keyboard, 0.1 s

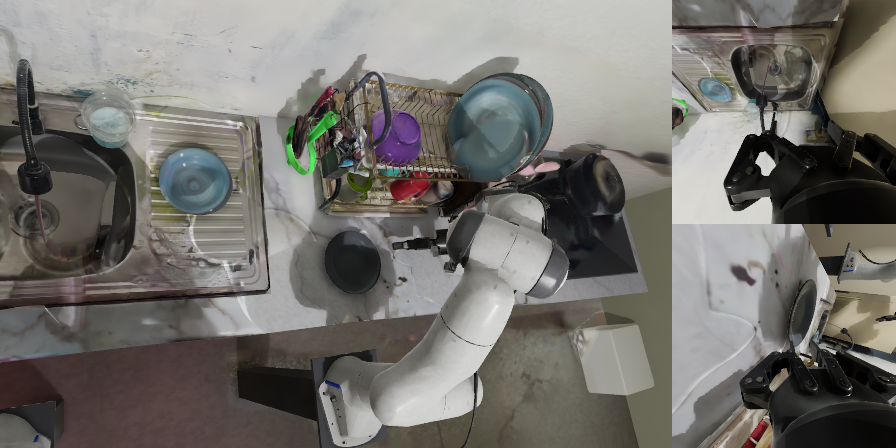R 725 1026 312, -85 52 -8, -49 -84 -21, 33. L -264 704 163, -7 87 48, -99 -1 -13, 87. Camera 1100, 43 85 29, 89 -45 0

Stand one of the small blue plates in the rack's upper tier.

R> a5 f6 s2
